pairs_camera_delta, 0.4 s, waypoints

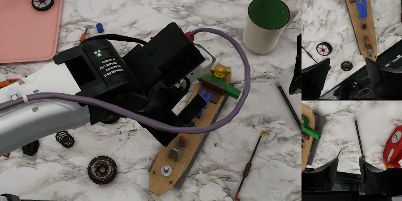R 317 -29 601, -7 10 99, 100 0 7, 51. L 8 22 567, 31 5 95, 69 67 -26, 87. Camera 697, -5 -41 -91

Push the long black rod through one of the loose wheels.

R: position x=+33 y=+23 z=+61 rotation rx=+8.5 ry=-7.6 rz=-10.2 grip=-34 | L: position x=-76 y=-36 z=+29 rotation rx=-4.3 ry=+0.6 rz=+42.1 grip=-1
